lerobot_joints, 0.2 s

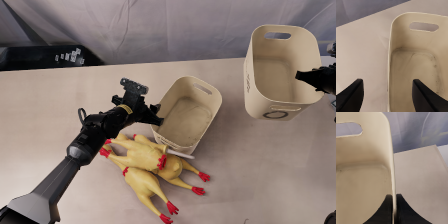R joints -22 94 -89 17 46 -16, 445 -426 326, 73 -8 -68, -18 -98 -8, 3. L joints -29 108 -80 -27 23 25, 444 31 207, 59 -46 -66, -56 -83 8, 53. Camera 71 -3 905, 44 -3 -90, -6 -100 0
{"right_j1.pos": -22.4, "right_j2.pos": 94.3, "right_j3.pos": -89.4, "right_j4.pos": 16.9, "right_j5.pos": 46.3, "right_j6.pos": -16.2, "right_grip.pos": 3, "left_j1.pos": -29.0, "left_j2.pos": 108.2, "left_j3.pos": -79.9, "left_j4.pos": -27.4, "left_j5.pos": 22.9, "left_j6.pos": 25.2, "left_grip.pos": 53}

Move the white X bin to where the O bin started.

{"right_j1.pos": -22.6, "right_j2.pos": 93.8, "right_j3.pos": -90.0, "right_j4.pos": 18.3, "right_j5.pos": 45.8, "right_j6.pos": -15.9, "right_grip.pos": 0, "left_j1.pos": -29.3, "left_j2.pos": 114.5, "left_j3.pos": -81.7, "left_j4.pos": -31.7, "left_j5.pos": 21.0, "left_j6.pos": 29.4, "left_grip.pos": 49}
